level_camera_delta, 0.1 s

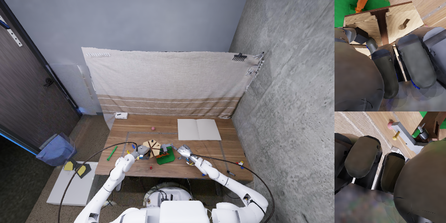R 100 1111 527, -40 85 33, 40 49 -77, 93, tips -25 -114 238, -29 -220 238, 4 -138 136, 28 -137 128, 36 -151 114. L -135 1065 477, 18 98 2, 7 -3 100, 18, tips -52 154 219, -50 180 220, -24 140 124, -1 144 121, 16 150 113. Camera 1317, 1 74 67, 100 -1 0

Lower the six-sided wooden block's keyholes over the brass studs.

R500500500500500500501t500499500i500501500m500500500r500500500 L530482519501505500482
